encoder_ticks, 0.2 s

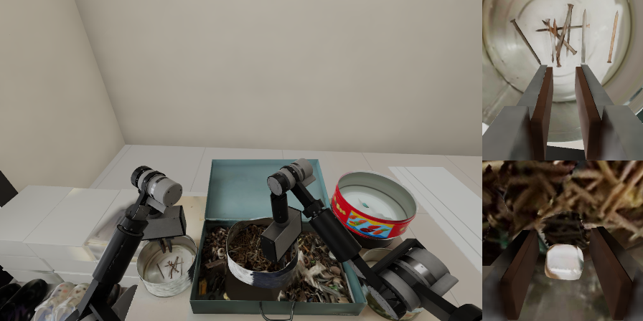R joints 151 -102 -123 -60 23 128 -12, 521 -135 105, -14 -16 -98, 76 -65 0, 29. L joints -116 -110 121 -99 3 131 -43, 552 236 128, 0 0 -100, 14 -99 0, 13. Torso joints 416. Base. Camera 130 -2 777, 81 1 -59, 1 -100 0
3762,883,650,1365,2306,3509,1916,29,734,792,3429,921,2084,3541,1560,13,416,0,0,2048

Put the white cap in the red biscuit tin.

3760,885,650,1361,2306,3511,1916,30,734,792,3429,921,2084,3541,1560,12,416,0,0,2048
